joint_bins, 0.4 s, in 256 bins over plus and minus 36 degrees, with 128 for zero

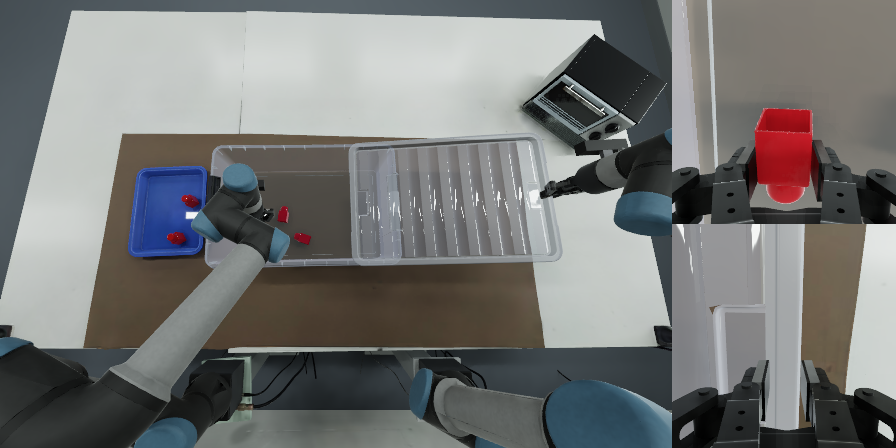R joints -209 -67 78 -103 -94 -31, 633 -623 241, 0 -7 -100, 3 -100 7, 20. L joints -207 -58 93 -109 -88 -34, 580 274 41, -22 15 -96, 11 -98 -18, 31. Camera 434 7 863, 17 -2 -99, 0 -100 2

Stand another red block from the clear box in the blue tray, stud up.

128 128 128 128 128 128 1 129 126 132 127 122 109 1
